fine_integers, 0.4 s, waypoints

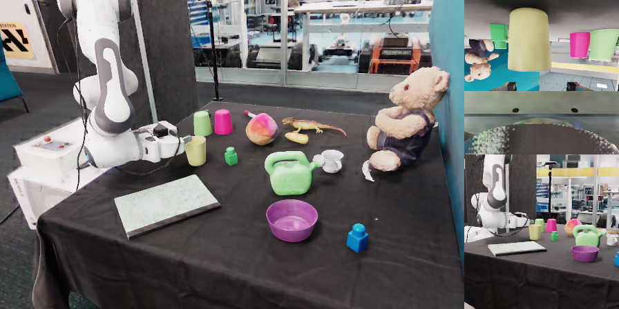R 402 -118 110, 48 88 -8, -88 48 -1, 79. Camera 1005 -912 538, -42 78 -46, 90 44 -7
40187,-11790,10987,-8850,14704,8011,7876

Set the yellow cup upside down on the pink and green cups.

41571,-13314,12634,-8386,14394,8134,7980
